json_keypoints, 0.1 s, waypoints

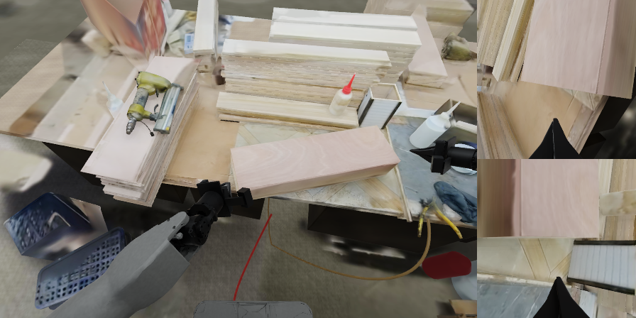R 597 -511 123, 59 57 -58, 63 12 77, 0. L 461 99 142, 78 -32 -54, -62 -28 -73, 0. Base. Camera 157 60 759, 54 1 -84, 1 -100 0
{"right": {"points": [526.6, -578.9, 191.7, 590.8, -511.9, 114.9, 603.4, -509.4, 130.2]}, "left": {"points": [367.5, 137.1, 206.4, 454.9, 96.1, 134.4, 467.3, 101.7, 149.0]}, "base": [0.0, 0.0, 0.000]}

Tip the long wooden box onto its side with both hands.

{"right": {"points": [523.3, -561.0, 146.1, 590.8, -491.4, 74.7, 603.1, -490.0, 90.4]}, "left": {"points": [383.9, 132.4, 148.2, 469.9, 92.3, 74.1, 482.4, 95.8, 89.3]}, "base": [0.0, -0.1, -0.003]}
